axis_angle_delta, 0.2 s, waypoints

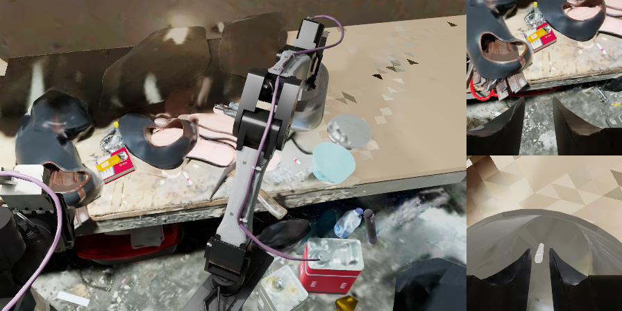R 139 -786 92, 18 -69 -70, -97 -24 0, 19. L 261 -97 240, 56 -76 -33, -80 -59 0, 30. Camera -182 10 854, 35 -50 -80, -81 -58 1

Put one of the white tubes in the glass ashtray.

right position: -0.4 1.4 3.9; rotation: 0.44 0.09 -0.89 0.2; gripper: 1.8
left position: 0.0 0.0 0.0; gripper: 3.0
